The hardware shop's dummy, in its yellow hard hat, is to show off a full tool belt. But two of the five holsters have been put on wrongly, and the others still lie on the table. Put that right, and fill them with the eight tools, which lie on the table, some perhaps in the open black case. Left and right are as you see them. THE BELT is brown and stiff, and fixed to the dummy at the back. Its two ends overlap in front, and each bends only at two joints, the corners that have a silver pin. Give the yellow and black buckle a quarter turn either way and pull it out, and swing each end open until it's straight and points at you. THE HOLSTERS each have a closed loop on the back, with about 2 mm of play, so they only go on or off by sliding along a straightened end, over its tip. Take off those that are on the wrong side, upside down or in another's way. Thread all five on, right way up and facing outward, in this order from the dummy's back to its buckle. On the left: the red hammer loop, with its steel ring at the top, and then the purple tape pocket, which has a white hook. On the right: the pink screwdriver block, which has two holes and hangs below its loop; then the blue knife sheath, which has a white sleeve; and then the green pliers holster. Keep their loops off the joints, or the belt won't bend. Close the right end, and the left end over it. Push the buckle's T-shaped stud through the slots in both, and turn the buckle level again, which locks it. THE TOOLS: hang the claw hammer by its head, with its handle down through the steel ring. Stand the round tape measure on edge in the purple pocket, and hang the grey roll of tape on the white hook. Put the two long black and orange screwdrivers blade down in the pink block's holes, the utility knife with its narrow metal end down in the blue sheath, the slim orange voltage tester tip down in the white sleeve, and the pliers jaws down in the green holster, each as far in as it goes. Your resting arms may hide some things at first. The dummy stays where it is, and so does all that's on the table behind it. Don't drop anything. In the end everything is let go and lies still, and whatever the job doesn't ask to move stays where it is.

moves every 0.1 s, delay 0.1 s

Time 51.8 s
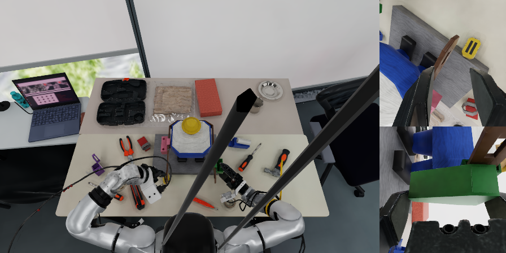C561 R534712324429501571499400500076e582676269 L479700309542589520420546462032e428667267

R499500467
R499501467
R499501469
R499501472
R499501476
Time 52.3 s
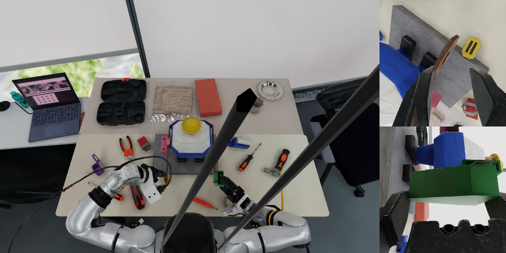C561 R534712312430500571499400499076e584673264 L479700309542589520420546462032e428667267

R499501483
R499501485
R499501486
R499501485
R501503486
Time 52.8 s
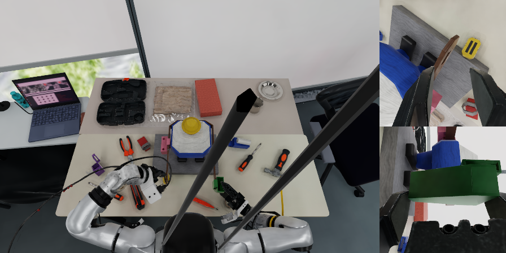C561 R533712306429498570500400498076e584673262 L479700309542589520420546462032e428667267

R501505486497500499490
R501506486496501499490
R501507487496501499490
R502506490496501499490
R502506493496501498490
